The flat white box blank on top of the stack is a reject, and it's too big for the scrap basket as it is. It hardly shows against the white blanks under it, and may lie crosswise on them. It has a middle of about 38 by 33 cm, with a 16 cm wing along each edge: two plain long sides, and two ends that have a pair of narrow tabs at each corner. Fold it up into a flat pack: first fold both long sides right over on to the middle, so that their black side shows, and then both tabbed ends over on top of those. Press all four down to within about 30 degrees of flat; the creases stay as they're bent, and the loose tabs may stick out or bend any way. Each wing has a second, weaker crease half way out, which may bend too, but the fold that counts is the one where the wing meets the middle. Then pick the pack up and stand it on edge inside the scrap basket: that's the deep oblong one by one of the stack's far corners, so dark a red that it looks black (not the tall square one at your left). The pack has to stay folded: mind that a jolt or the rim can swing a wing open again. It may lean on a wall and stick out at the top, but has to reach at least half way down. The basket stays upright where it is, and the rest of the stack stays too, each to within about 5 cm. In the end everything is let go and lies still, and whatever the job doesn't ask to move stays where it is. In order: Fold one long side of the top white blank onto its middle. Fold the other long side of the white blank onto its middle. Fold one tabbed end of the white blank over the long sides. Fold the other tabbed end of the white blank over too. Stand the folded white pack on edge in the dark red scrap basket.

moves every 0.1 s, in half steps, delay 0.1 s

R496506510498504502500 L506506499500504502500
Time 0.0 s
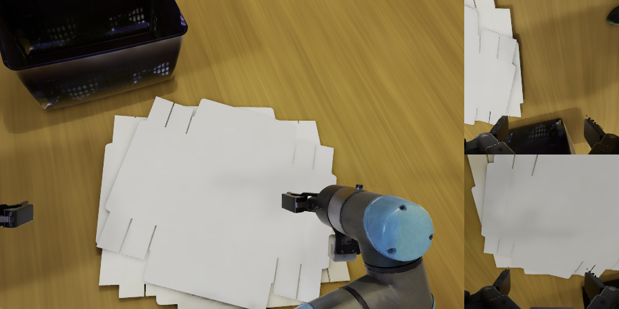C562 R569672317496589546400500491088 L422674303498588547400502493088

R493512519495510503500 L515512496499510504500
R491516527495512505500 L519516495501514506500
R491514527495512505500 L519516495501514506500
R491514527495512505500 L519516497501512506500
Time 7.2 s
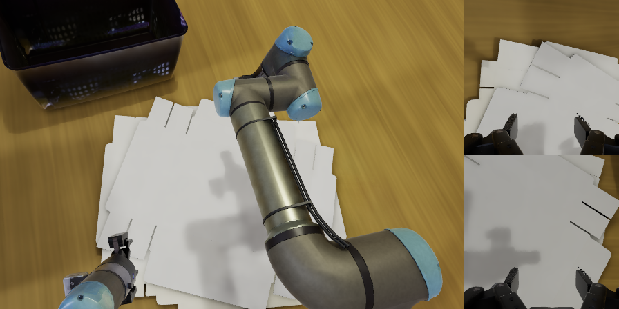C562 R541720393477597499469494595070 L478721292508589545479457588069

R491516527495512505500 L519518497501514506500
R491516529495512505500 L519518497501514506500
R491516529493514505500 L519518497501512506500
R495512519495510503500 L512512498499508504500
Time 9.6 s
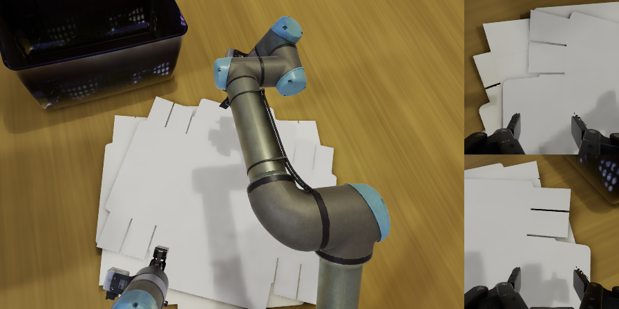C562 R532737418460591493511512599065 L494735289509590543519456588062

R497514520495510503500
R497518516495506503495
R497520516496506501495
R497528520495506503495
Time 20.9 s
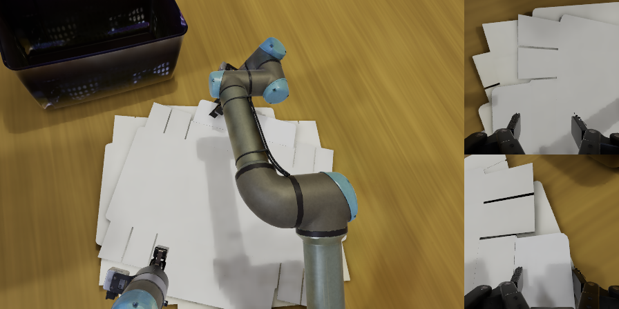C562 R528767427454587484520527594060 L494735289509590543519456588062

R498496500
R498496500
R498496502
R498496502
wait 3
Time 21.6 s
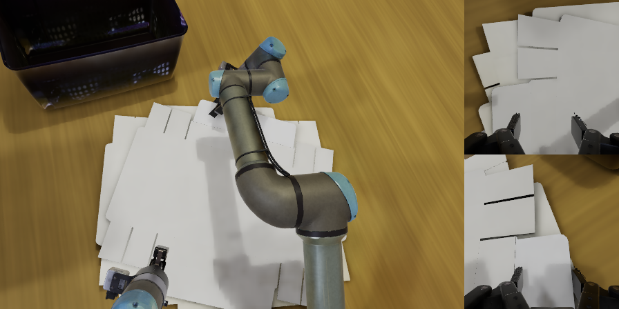C562 R527767427453587485520527594060 L494735289509590543519456588062

R496506501498496500500
R493512505498494500500
R492514499497492493500
R496510489496494489500
R497494483491496490500
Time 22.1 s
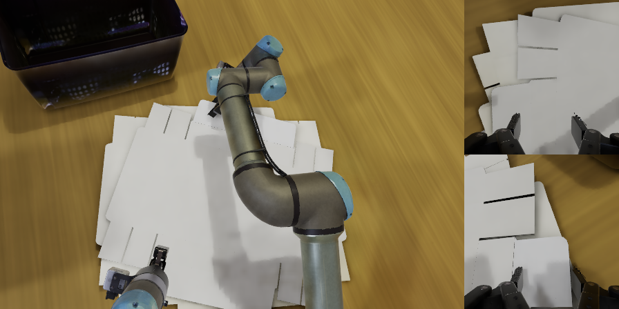C562 R526768427456588482517528594060 L494735289509590543519456588062

R498480488490498498500
R499466484488500502500
R497462479485500504500
R498456473483500503500
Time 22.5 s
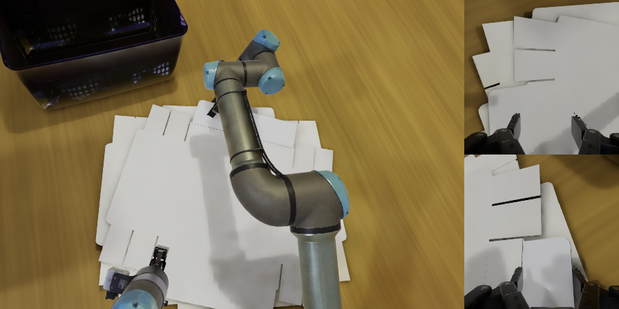C562 R525762423457587474517536592060 L494735289509590543519456588062

R496456473483500503500
R500476478489500502463
R502494488496500499463
R503506494500500500463
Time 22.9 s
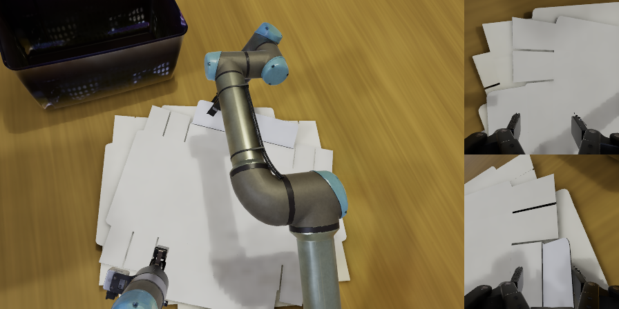C562 R525757420456584468516542589052 L494735289509590543519456588062

R503500496500500500479
R501500494500500500495
R503500494
R503500494
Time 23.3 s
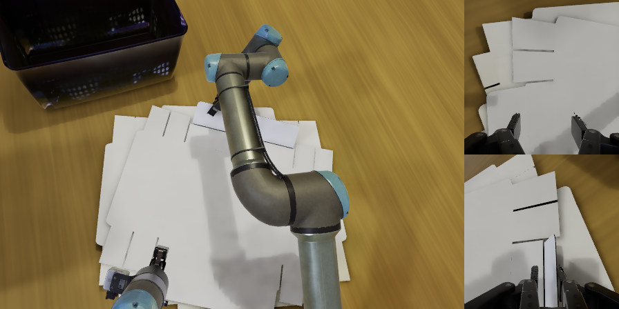C562 R525757418456584468516542589023 L494735289509590543519456588062

hold
R500500498500500500488
R500502498500500500488
R501502496500500500477
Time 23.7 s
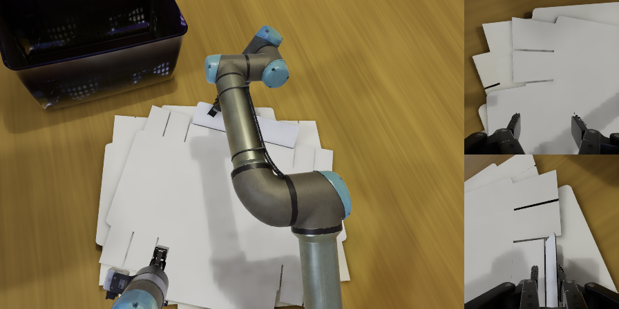C562 R525758418456584468516542589018 L494735289509590543519456588062

R501502496500500500488
R500500498500500500489
hold
hold
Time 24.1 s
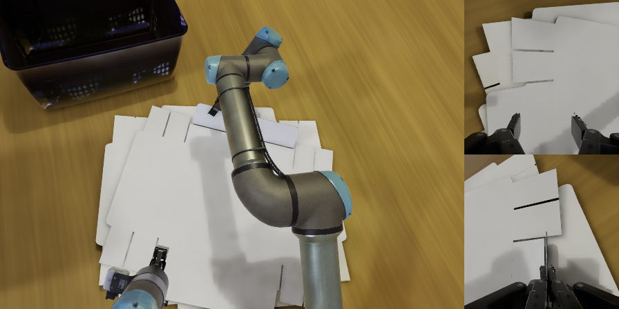C562 R525758418456584468516542589003 L494735289509590543519456588062

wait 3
R492490497504500501497
R483482495508500499497
R477476494511500498497
R476476496511500498497
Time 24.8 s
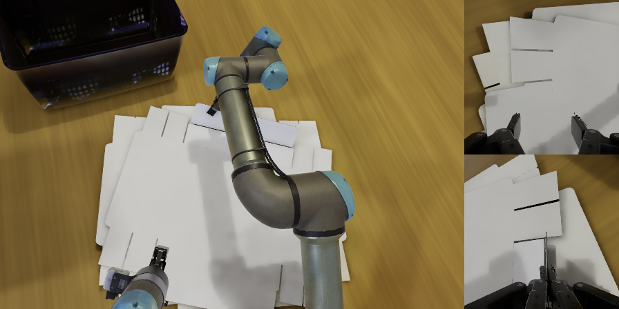C562 R523756417457585470516540590003 L494735289509590543519456588062

R483480495509500497497
R481480495506500499497
R479482494504500499497
R475480494
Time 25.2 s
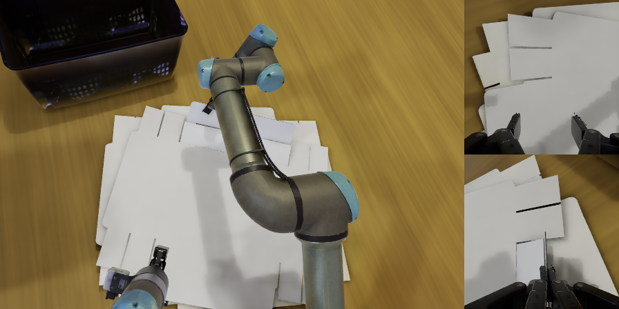C562 R520752416458587475517535592003 L494735289509590543519456588062

R475480494504500499497
R481482495
R479484494
R477484494
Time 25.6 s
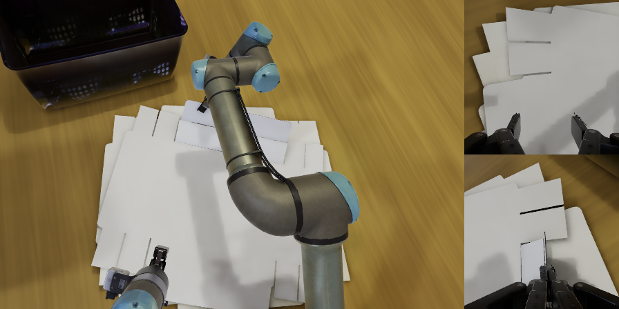C562 R515749414458588476517533593003 L494735289509590543519456588062

R473484491
R473482491
R477486492
R477484492
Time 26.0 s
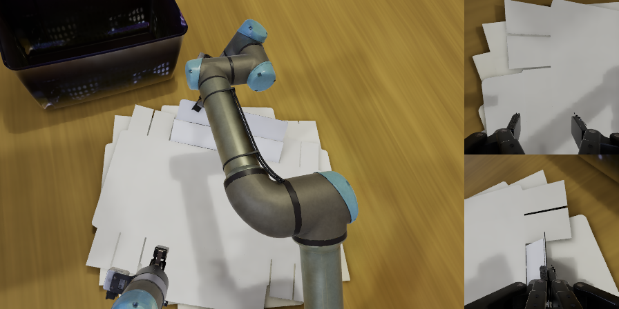C562 R511746413458588476517533593003 L494735289509590543519456588062

R479482490
R477478490
R477478490
R483484493
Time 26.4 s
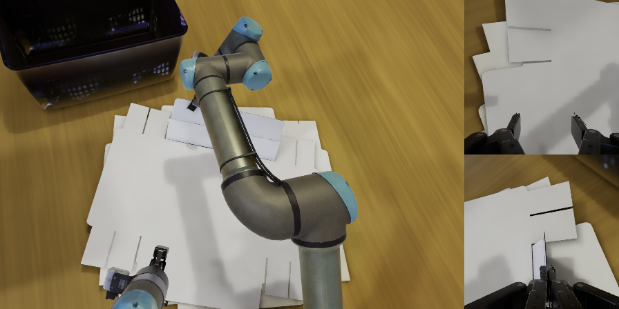C562 R507743411458588476517533593003 L494735289509590543519456588062

R491480494
R497474495
R497466495
R494464497
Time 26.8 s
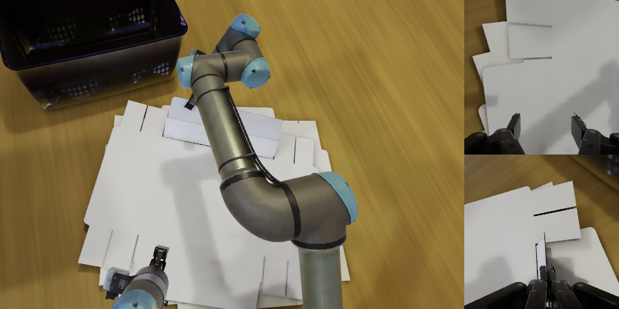C562 R505738410458588476517533593003 L494735289509590543519456588062

R494466497
R496476499
R498476498
R498472498
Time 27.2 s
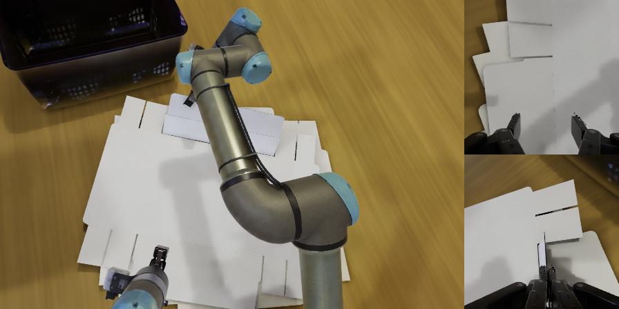C562 R505734409458588476517533593003 L494735289509590543519456588062

R499466496
R499464496
R499464496
R499470496
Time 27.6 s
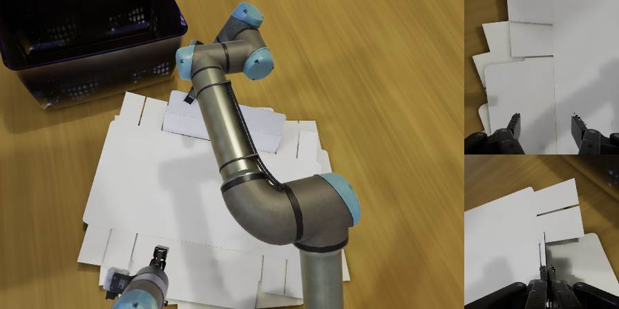C562 R504728408458588476517533593003 L494735289509590543519456588062

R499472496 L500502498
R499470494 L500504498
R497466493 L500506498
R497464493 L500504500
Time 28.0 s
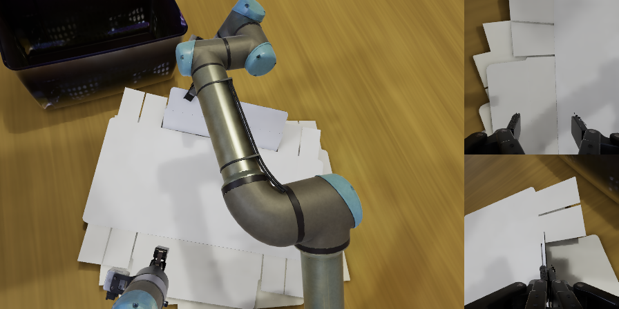C562 R504723407458588476517533593003 L494735289509590543519456588062

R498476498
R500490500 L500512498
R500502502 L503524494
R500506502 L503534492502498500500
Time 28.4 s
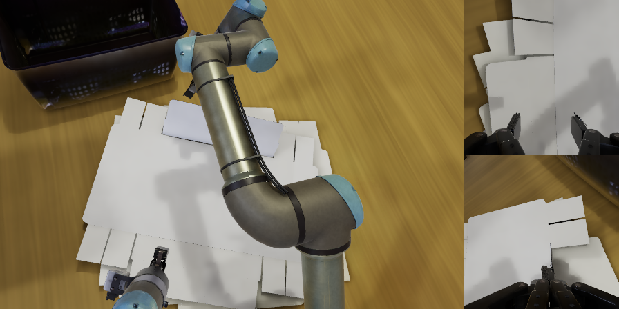C562 R504720407458588476517533593000 L494737288509590543519456588062

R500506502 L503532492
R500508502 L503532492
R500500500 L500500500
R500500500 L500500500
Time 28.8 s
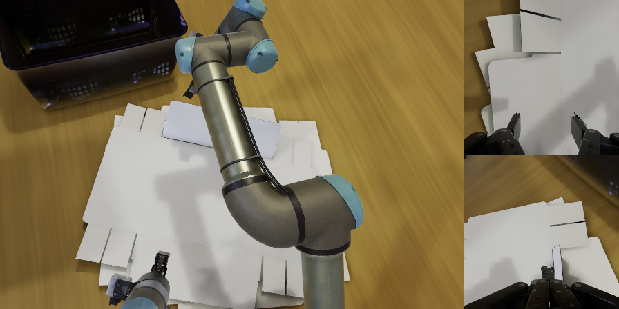C562 R504720407458588477517533593000 L495742287509590544518456588062

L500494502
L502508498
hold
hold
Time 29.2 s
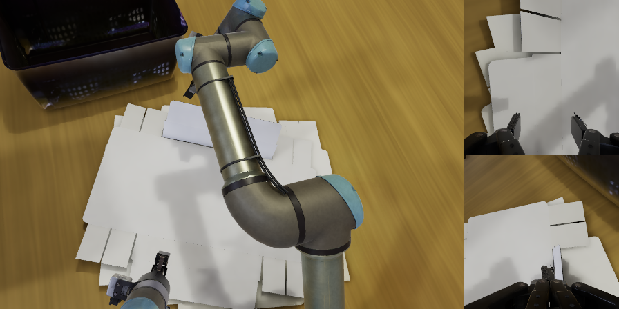C562 R504720407458588476517533593000 L495742287509589544518455588062

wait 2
R510502500500498500514 L509506495
R520502499500498498511 L518512491498498500500
R529504499501496496511 L524516488496498501500
R531504499 L526516490
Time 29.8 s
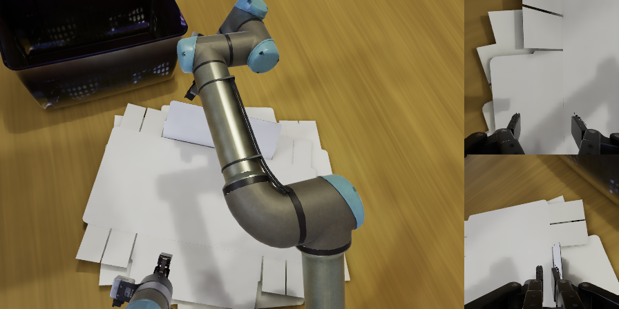C562 R506721407459588476516533593012 L497743286508590543517456588063

R531504499500496498500 L526514490496498501500
R531502499 L526516490
R525502498498498498500 L520512491
R525504498499498496512 L522512492498498500500
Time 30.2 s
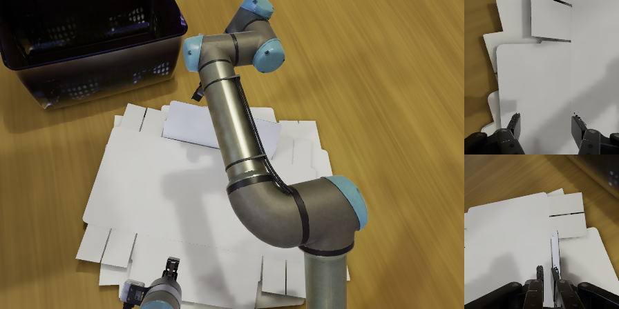C562 R511721406461589475515533593011 L502746284507591541517458589063

R525504498499496496512 L522512492496496499500
R529508499501496496511 L526516490
R531508499 L526514490496498501500
R531508499500498498500 L526516488
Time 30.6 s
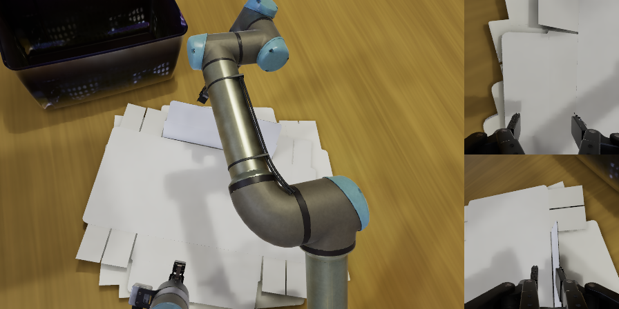C562 R516722406463589475514532594023 L506749282507592539515460591063

R531502499498496498500 L526514490496498501500
R523502498 L520512491
R527506498499496496511 L519512493496498499500
R531508499501498496511 L519516493496498499500
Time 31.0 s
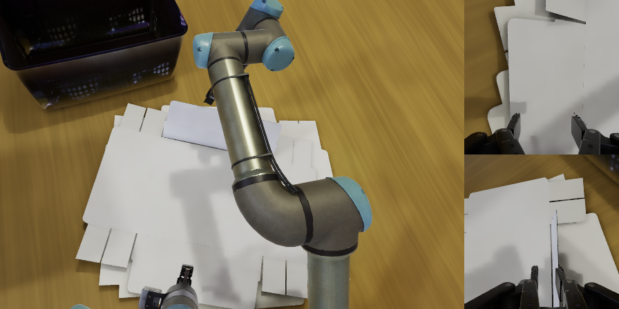C562 R520722406465590473512533594023 L510752280506593537514463592063

R537506498501496496511 L524518492496496499500
R535506498 L524518492496496501500
R535504498499496496500 L522516492
R527502498 L517512495
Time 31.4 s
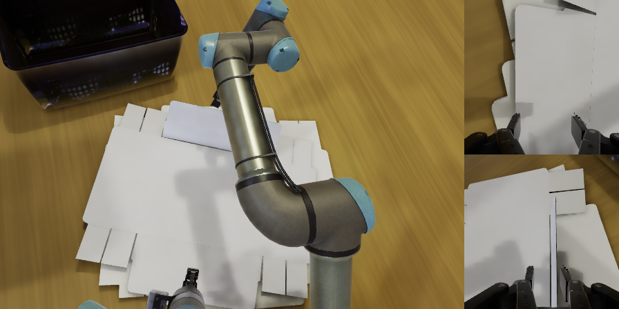C562 R526723406467591473511532594034 L514755278504594534512465593063

R527504498501496496512 L511512496498500500500
R529508497500496498512 L509514497
R537506498500496498512 L509516497
R537502498498496498500 L511516498498500500500
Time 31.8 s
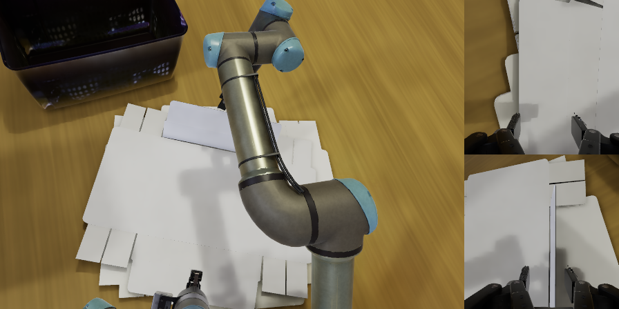C562 R531724405470591472509532594046 L516758278505594534512466593063

R535504498499496496500 L509516497
R527506498 L507512497
R527508498501498496511 L504512499498500500500
R531508497500496498511 L500516500
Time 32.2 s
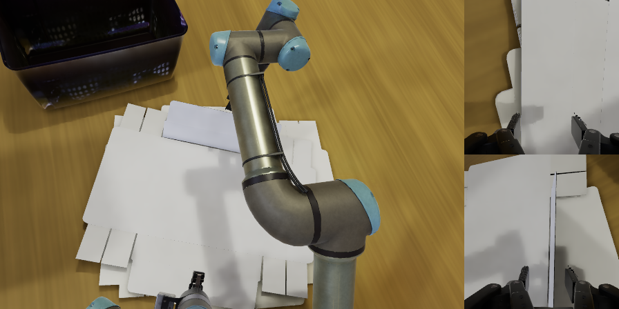C562 R536724405472592471508532594046 L517760277504594533512467594063

R535510496501496496511 L500518500
R535506496499496496500 L500518500498500500500
R533508495499496496500 L500518500
R532512493500496498505 L500512500
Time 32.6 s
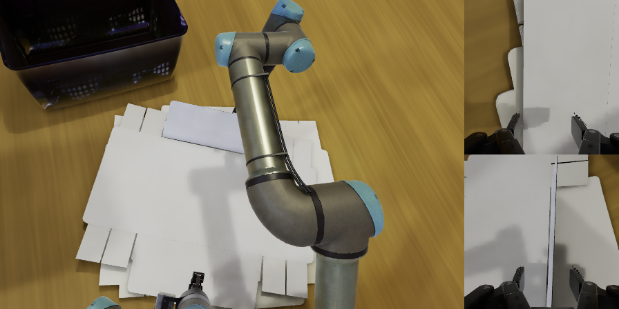C562 R542725404475592471507532595057 L517764277504595531512468594063

R528522491500498498505 L500506500
R526522488500498498505
R526518490
R520514491
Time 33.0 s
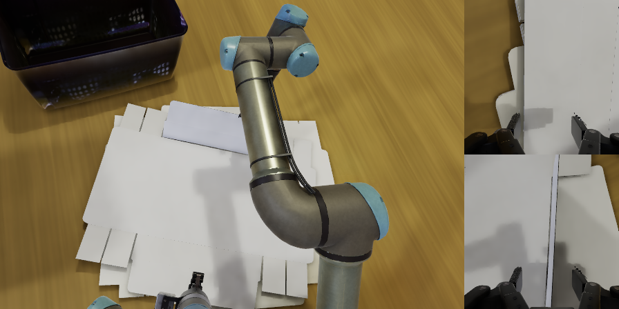C562 R547730403476593470505532595062 L517764277504595531512468594063

R514516490
R511520486
R513526484
R511522486
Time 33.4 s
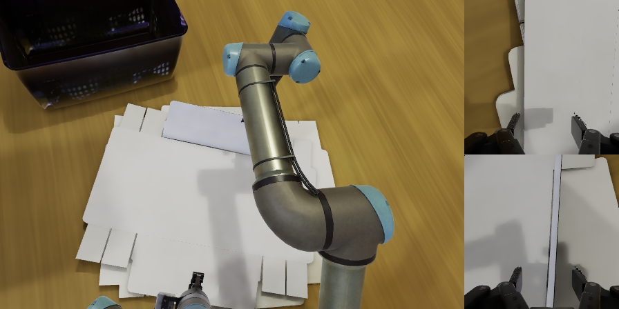C562 R549733401476593470505532595062 L517764277504595531512468594063

R510520488
R508518489500500500505
R506518489500500500505
R504516490500500500505
